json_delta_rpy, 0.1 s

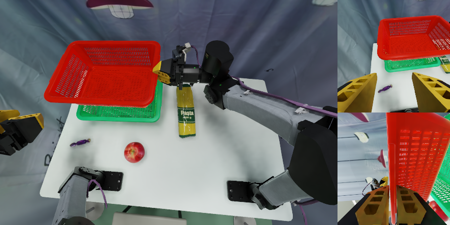R 360 75 249, 5 100 -3, -6 -3 -100, 8. L 173 375 311, 80 -8 -59, -9 -100 2, 59. Camera 93 6 612, 34 5 -94, 7 -100 -3

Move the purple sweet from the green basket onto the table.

{"right": {"rotation": {"roll": 0.2, "pitch": 0.0, "yaw": 0.0}, "grip": 0.00}, "left": {"position": {"x": 0.2, "y": 0.5, "z": -0.4}, "grip": 0.65}}
